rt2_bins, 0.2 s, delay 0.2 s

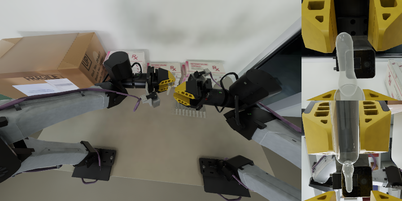R 231 -60 284, 10 99 -1, -3 -1 -100, 28. L 279 -40 286, 3 -100 -1, -2 1 -100, 18. Camera 51 9 555, 47 7 -88, 8 -100 -4

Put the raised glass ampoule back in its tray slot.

0 129 130 128 128 128 128 179 128 128 128 128 128 128 224
